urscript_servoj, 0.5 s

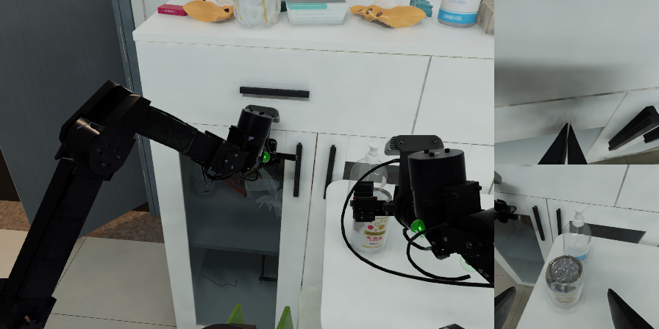R joints 30 26 31 -29 22 9, 238 -244 174, 90 10 -43, 11 -99 0, 88. L joints -40 126 86 15 -25 -9, 518 -23 71, 89 -19 -42, -22 -98 -1, 2. Camera -338 -70 609, 82 9 -56, 11 -99 0
servoj([0.5228, 0.4505, 0.5333, -0.5064, 0.3799, 0.1604]) # right
rq_move(1) # right
servoj([-0.7031, 2.1978, 1.5070, 0.2664, -0.4369, -0.1650]) # left
rq_move(250) # left

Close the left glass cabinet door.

rq_move(0) # right
servoj([-0.6820, 1.9602, 1.1535, 0.4218, -0.3680, -0.1225]) # left
rq_move(0) # left
